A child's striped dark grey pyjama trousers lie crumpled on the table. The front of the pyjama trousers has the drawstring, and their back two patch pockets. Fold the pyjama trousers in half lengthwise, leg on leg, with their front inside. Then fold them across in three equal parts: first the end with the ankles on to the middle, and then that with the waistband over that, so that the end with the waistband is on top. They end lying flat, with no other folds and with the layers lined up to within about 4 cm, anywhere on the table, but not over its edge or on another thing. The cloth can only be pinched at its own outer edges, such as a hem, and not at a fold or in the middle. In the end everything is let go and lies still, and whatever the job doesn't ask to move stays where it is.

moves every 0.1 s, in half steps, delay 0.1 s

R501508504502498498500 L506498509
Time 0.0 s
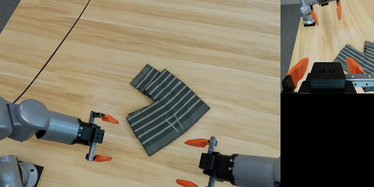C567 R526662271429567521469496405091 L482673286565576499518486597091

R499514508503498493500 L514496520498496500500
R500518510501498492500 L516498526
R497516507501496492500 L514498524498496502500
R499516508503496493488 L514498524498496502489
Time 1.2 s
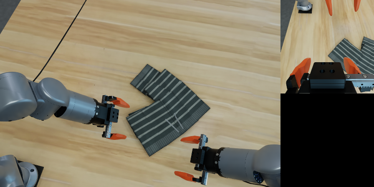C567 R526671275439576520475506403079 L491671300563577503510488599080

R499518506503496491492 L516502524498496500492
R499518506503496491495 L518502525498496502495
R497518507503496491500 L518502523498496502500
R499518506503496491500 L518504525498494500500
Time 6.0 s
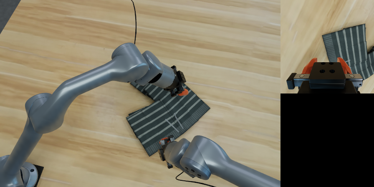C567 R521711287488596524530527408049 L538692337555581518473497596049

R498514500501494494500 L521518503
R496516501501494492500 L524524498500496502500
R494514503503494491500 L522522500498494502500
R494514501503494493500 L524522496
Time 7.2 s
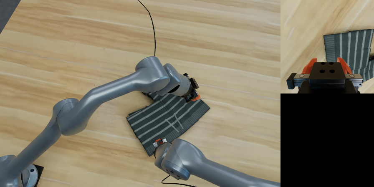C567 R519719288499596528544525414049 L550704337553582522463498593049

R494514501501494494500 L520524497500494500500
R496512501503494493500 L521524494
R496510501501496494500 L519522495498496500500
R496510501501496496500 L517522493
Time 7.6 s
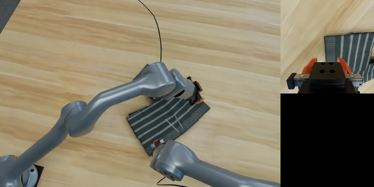C567 R518722288502596529548524416049 L554708337552582524460499591049

R496510501501496496500 L517524493500496500500
R498510500501494494500 L517526493
R498510500501494494500 L519526493500496500500
R496510501501496496500 L519524493
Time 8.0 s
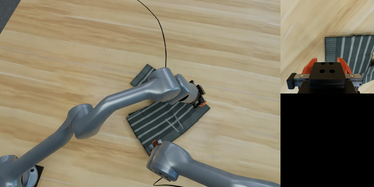C567 R518723289505595530552523418049 L557713336551582525457499590049

R496510501503496495500 L519526491500496500500
R496510501503494493500 L517526493500494500500
R496510499501494494500 L517524493
R498508500 L513522492498498500500
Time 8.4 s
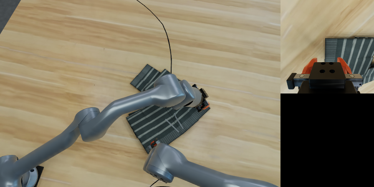C567 R517725289507595531555522420049 L561718335551582527454499589049

R498506500500498498500 L511520492498496500500
R498504500502498498500 L509518492
R498504500 L509518492
R498504500500498498500 L509516494500498500500
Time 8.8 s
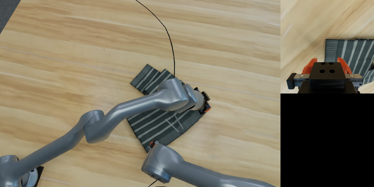C567 R517726289509594532557522421049 L563721333550582527452500588049

R498504500500498498500 L509514494
R498504500502498498500 L507512495500498500500
L506510497
R498504500 L505510495500498500500
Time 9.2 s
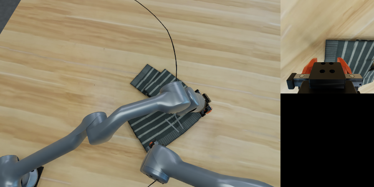C567 R517727289510594532558521421049 L564724333550582528451500587049

R500504500500498498500 L505510495
L507510495
R500502500 L506510497500498500500
L506510497
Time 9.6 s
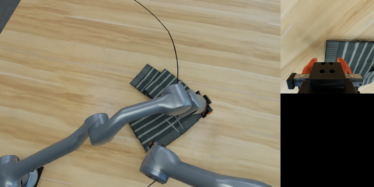C567 R517728289510594532559520422049 L565725332550582529450500586049

R498502500502498498500 L505508495
L505510495500498500500
R498504500 L505510495
L505510495
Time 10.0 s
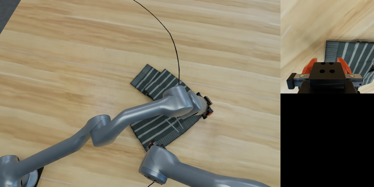C567 R517728289511594533560520422049 L566727331549582529448500586049

R498502500500498498500 L506508497
R498502500 L504506497500498500500
L502506498
L502502498
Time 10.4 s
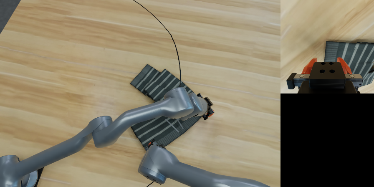C567 R516728289511594533560520423049 L567728331549582530448500585049

hold
hold
hold
hold
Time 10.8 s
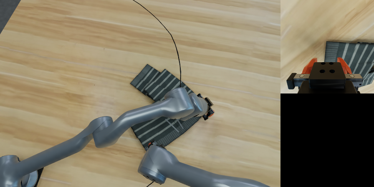C567 R516728289511594533561520423049 L567728331549582530448500585049

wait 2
R500504502 L500504500
R500508502 L500508498
R500510502 L502508498
R502508502 L502506498
R502508502 L500508500
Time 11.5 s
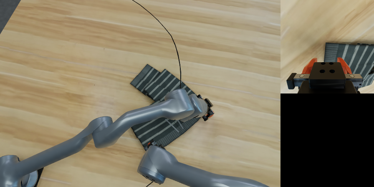C567 R516729289511594533561520423049 L567730331549582530448500585049

R500510502 L500508498
R500512502 L502506500
R502510502 L502506500
R502508502 L500508498
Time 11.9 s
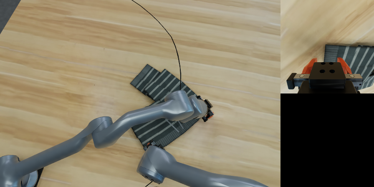C567 R515731290511594533561520423049 L567732331549582530448500585049

R503510504 L500510498
R503510504 L500506498
R502510502 L502506500
R502510502 L500508498
